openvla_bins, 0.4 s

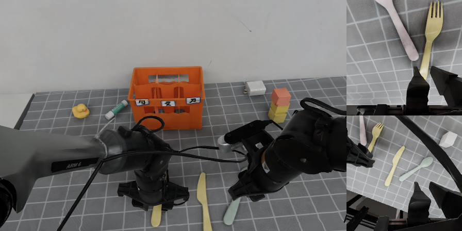R 161 141 495, -2 53 85, 91 -35 24, 31. L -39 204 561, 2 68 73, 100 5 -8, 32. Camera 568, -4 -67 -74

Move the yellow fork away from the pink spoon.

128 128 128 128 128 128 79 128 128 128 128 128 128 70
